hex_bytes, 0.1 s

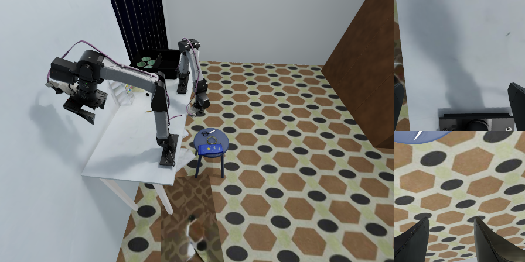R 30 884 918, -2 100 5, -88 -4 47, 37. L -434 516 513, -50 87 4, 10 1 100, 87. Camera 846, 0 78 63, 100 0 0

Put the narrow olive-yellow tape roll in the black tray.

7F77B38BB7F58227B8952800800800800800800000
